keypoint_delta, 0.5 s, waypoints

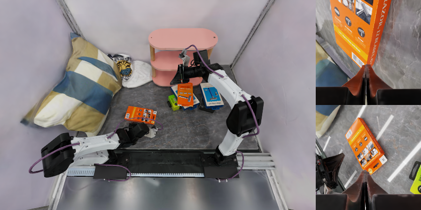R 65 609 497, -83 50 27, 56 65 52, 0. L -163 792 324, 10 68 73, -2 74 -68, 0. Camera 855, -2 87 50, 100 3 0

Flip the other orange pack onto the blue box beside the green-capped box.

R340607535514528402498517418 L500500500
